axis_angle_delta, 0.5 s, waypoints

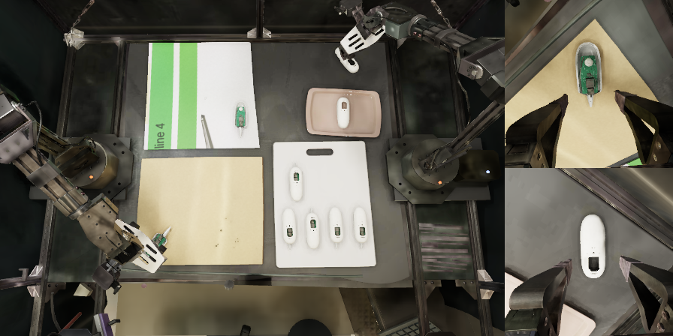R 356 -283 52, 15 11 -98, 58 -82 0, 56. L -213 282 67, 0 0 -100, 60 80 0, 56. Camera -218 16 986, 22 0 -98, 0 -100 0

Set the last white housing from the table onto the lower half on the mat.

right position: -0.1 -0.2 -3.8; rotation: -0.43 0.86 0.28 1.1; gripper: 5.6
left position: 0.0 0.0 0.0; gripper: 5.6
